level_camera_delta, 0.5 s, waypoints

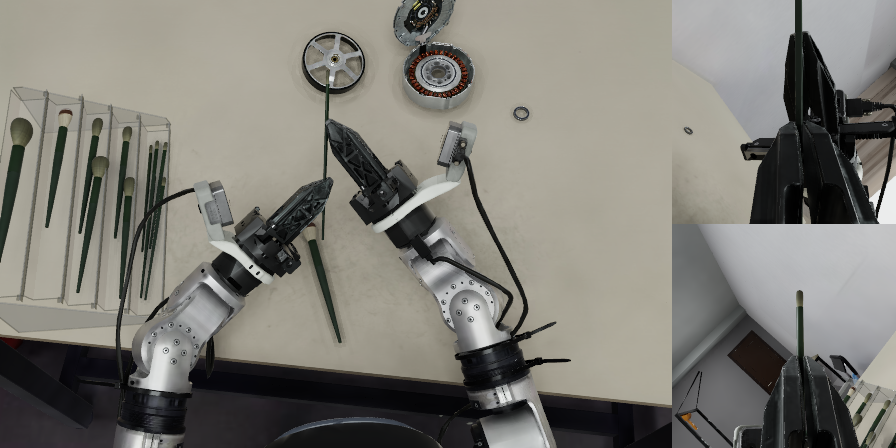R -14 618 403, -62 -44 65, 14 75 65, 3. L -27 655 361, 72 -33 61, 21 -73 -65, 3. Camera 849, -2 90 44, 100 2 0

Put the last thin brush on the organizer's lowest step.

R499501500500499500525 L502500500501501501497
